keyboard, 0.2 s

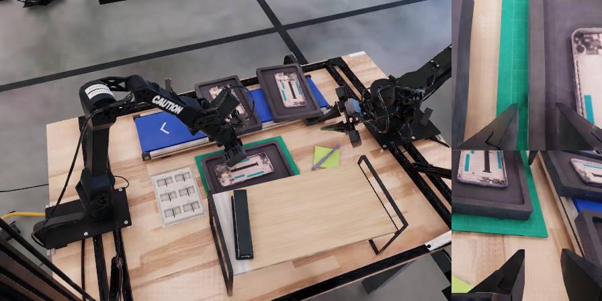R 290 794 692, -89 45 0, -15 -30 94, 23. L 40 851 652, 54 82 17, 29 0 -96, 23. Camera 894, 0 80 60, 100 0 0

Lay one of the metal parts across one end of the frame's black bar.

R> x1 L> a1 r12
